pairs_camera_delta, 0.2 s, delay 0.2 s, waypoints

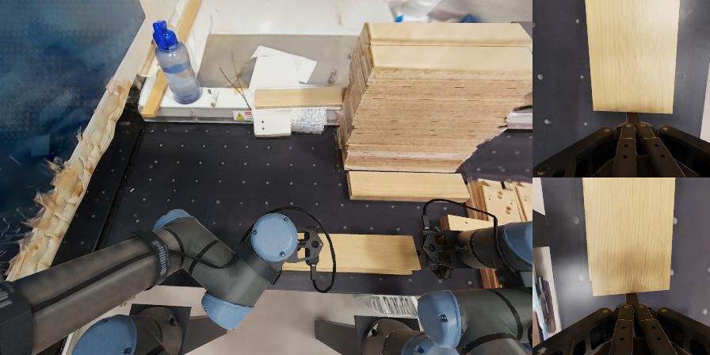R 425 207 663, -2 34 94, 3 -94 34, 0. L 31 200 676, 6 35 94, -3 94 -35, 0. Camera 742, -1 -49 -87

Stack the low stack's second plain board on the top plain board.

R: position x=-5 y=+3 z=+2 rotation rx=+0.1 ry=-0.6 rz=+0.2 grip=-1 | L: position x=+0 y=+3 z=+0 rotation rx=+0.2 ry=+0.7 rz=-0.2
